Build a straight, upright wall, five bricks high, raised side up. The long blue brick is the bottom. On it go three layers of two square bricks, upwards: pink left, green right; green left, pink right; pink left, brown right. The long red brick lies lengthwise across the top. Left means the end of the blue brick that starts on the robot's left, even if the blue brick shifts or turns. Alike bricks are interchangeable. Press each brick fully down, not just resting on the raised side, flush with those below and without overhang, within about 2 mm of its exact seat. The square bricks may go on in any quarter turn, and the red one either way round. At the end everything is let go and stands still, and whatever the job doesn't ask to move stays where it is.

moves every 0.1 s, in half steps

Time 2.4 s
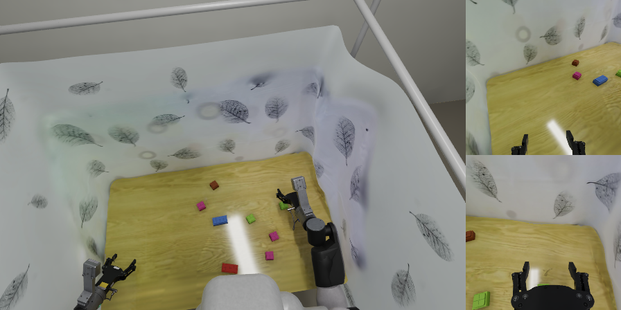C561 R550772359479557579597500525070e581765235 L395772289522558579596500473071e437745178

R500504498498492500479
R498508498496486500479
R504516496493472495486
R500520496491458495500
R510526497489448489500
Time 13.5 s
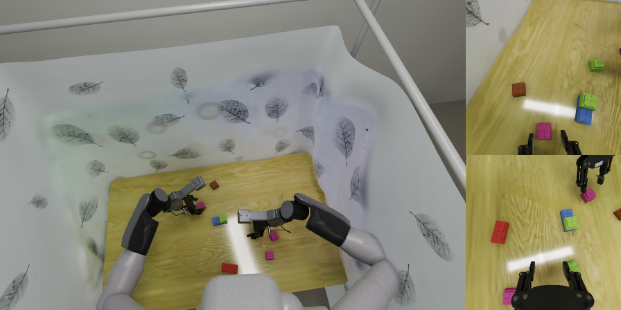C561 R510782319447585498497500600049e614725280 L458795349545586525549499413051e405743254

R498496502 L514502520e499482528
R500496500 L503500506
R500496502
hold
hold
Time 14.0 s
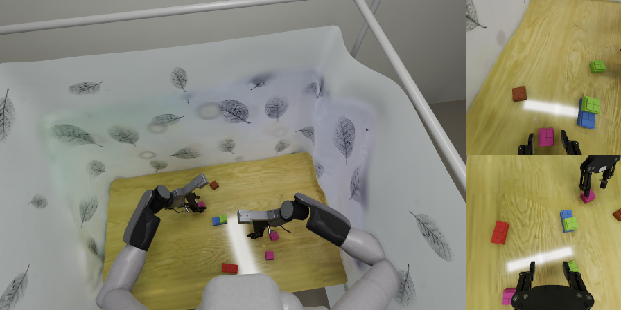C561 R510782319447584498496500600049e614725280 L459795350544586524548500412051e405741257

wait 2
L498512500
L498524500
L498540498
L500550496
L500542496
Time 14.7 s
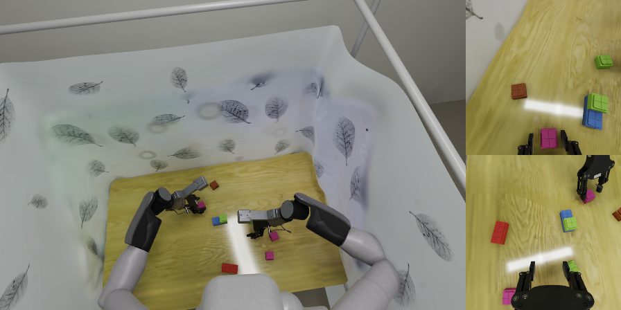C561 R510781319446584498496500600049e614724280 L458801351544586525548501412051e406742256

L501530494e498498500
L502514498500500500460e496494502
L496506500500502502460
L498500502500500500461
L498500500500500500470
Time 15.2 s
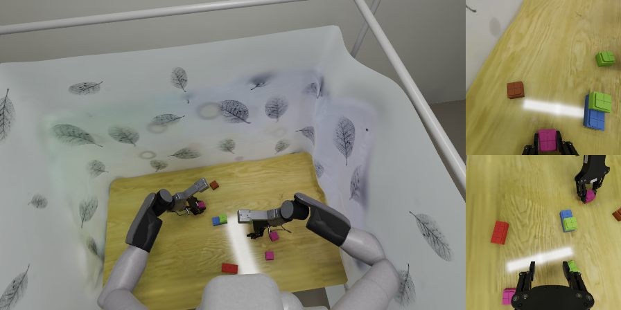C561 R510781319446584498496500600049e614724280 L459805350544586524547500412031e406742256

L498500500500500500470
L498500500500500500470
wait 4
L503490492500502500490
L506478487500506500490
L518462466500516500490
L526452447500524500490
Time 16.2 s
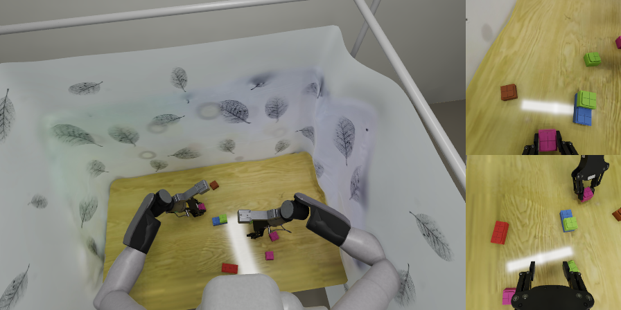C561 R510781319447584498496500600049e614724280 L461800345546587520541499409031e403740255

L534456431502530500490
L537466424502534500490
L529482437500526502490e473470491
L521490458500516502490e478470498
L506494485500508502490
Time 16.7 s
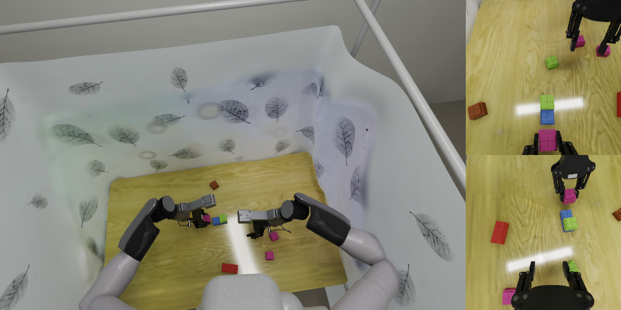C561 R510781319447584498496500600049e614724280 L467794332549587511522500402031e397734252

L502498496
hold
hold
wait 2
L512504501
L522508504
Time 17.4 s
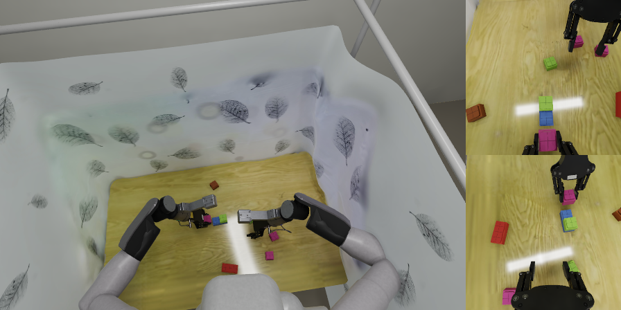C561 R510781319447584498496500600049e614724280 L469794331549587510521500402031e397734253

L534514506
L536518506
L532516504e508500515
L524512503e504496515
L512508503
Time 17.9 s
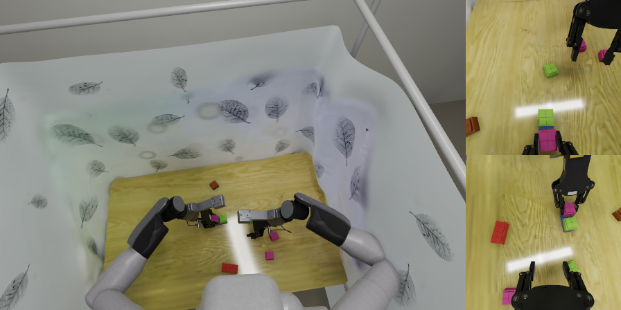C561 R510781319447584498496500600049e614724280 L475797332549587510520500402031e400735256

L508506503
L504504502
L500502500
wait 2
L502502500
L504504500
L504506500
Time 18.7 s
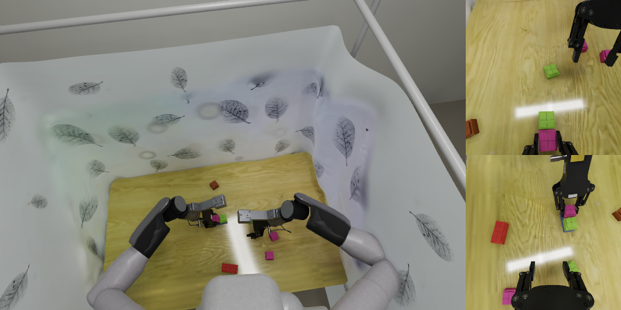C561 R510781319446584498496500600049e614724280 L476798333549587510520500402031e401736257

L502510498
L500510498
L500510498
L500510498
L500512498e496494502
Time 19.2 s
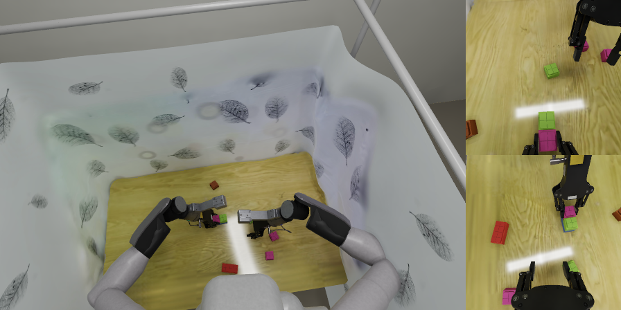C561 R510781319446584498496500600049e614724280 L476799333549587510520500402031e401736257

L498512496e494492501
L494508497
L496504500
L496504500
L496504500
L496504500
L496504500
L496504498
L496504498
L496504498
L498504498
L498502498
L498502498
L498502498500500500520
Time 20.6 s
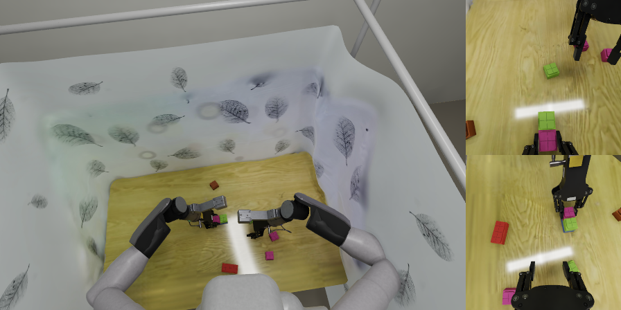C561 R510781319446584498496500600049e614724280 L477800333549586510520500402032e400735257

L498500498500500500520
R501508508500494500500 L492490497500498500518
R502516516500486500500 L490474499
R506536537500470496500 L468456498
R508550553501458494500 L448442498502498498500
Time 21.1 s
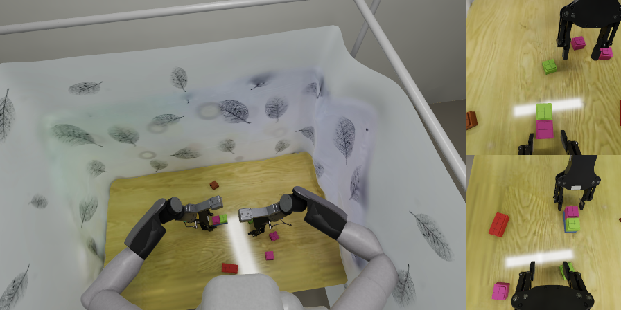C561 R510785322447584491484500599049e612724283 L473798331549587509521498402050e398733255

R509554565503454494500 L421436503504492496500
R507554565503454494500 L405438499504490496500
R505540549500468496500 L394448496502490496500
R502526532500480498500 L394452494502490496500
R502512516502492498500e483476522 L402460497502490496500
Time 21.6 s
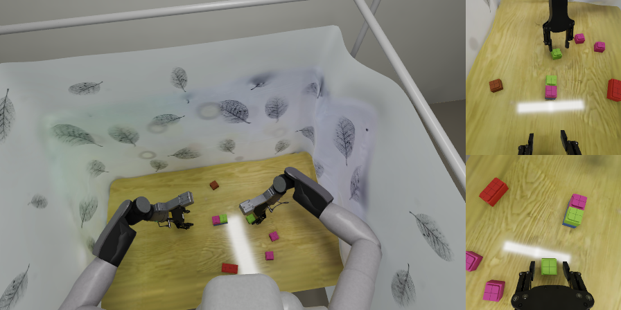C561 R512796334455586476452500588049e598724295 L450785330551585514529499404050e388722244

R499506506e496470518 L412464498502492498500
R504500502 L440474497
L462480500502496498500
L488488501
Re497490506 L496494502e496488498
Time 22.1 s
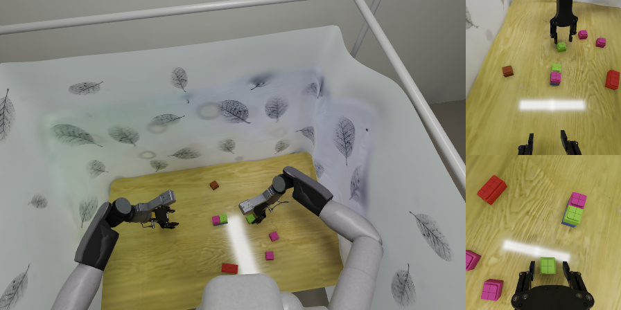C561 R512796335456586476452500588049e598720297 L436780329551584517533499406050e384716238

Re497490506 L504494502e498490502
L502494502
L504492504
L504494502
L504496502
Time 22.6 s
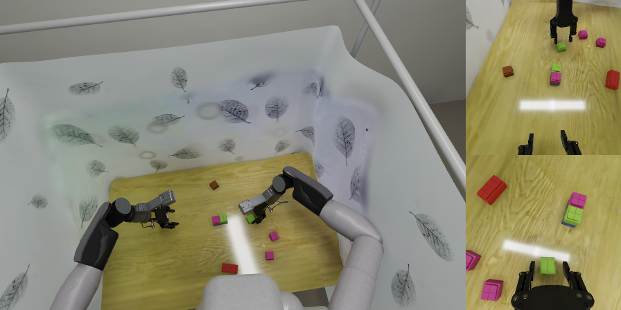C561 R512796335456587476452500588049e598719297 L436780329551584518533500406050e384715238

L504496502
L502496502
hold
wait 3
R500512500
R500522500
